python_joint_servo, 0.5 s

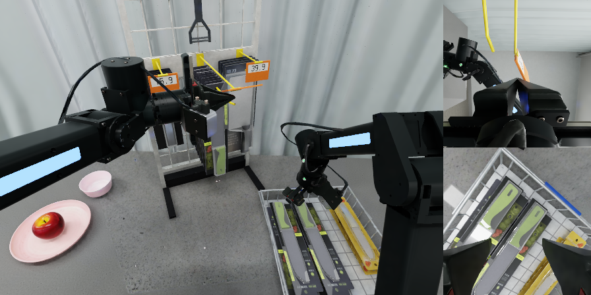R joints 0 115 75 -36 4 142, 414 -264 153, 23 -6 -97, 59 -79 19, 67. L joints -22 87 72 12 50 91, 358 -32 517, 31 -95 -2, 2 -1 100, 0. Camera -57 3 709, 80 -4 -60, -6 -100 -1
right.servo_j([-0.005, 2.000, 1.301, -0.636, 0.063, 2.476])
right.gripper.move(0.067)
left.servo_j([-0.386, 1.522, 1.264, 0.217, 0.874, 1.587])
left.gripper.move(0.000)

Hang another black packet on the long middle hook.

right.servo_j([-0.141, 2.351, 1.529, -0.819, 0.020, 3.011])
